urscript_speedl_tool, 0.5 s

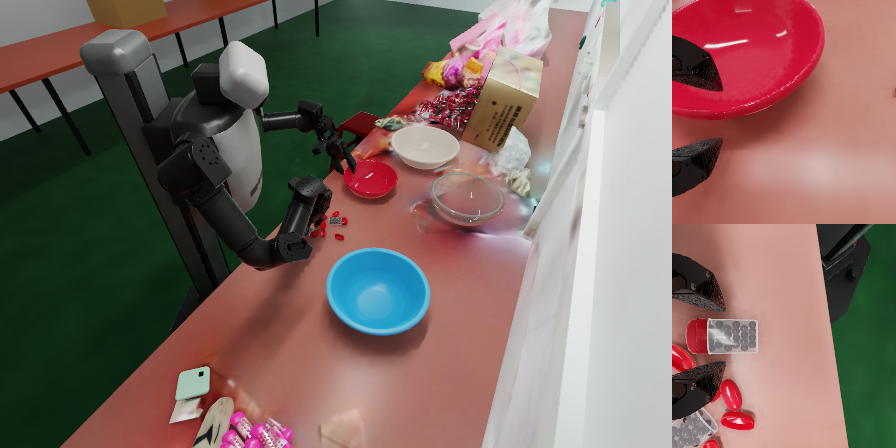R -103 1013 990, -17 96 20, 64 -4 77, 56. L 60 981 1333, 44 87 -23, -76 50 41, 51. Camera 1030, 0 70 71, 100 0 0

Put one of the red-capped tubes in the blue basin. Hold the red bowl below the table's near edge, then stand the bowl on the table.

speedl(in_tool([-0.001, 0.000, 0.000, 0.00, 0.00, 0.01]), a=5) # right
rq_move(184) # right
speedl(in_tool([-0.001, 0.001, 0.002, 0.00, 0.00, -0.01]), a=5) # left
rq_move(255) # left
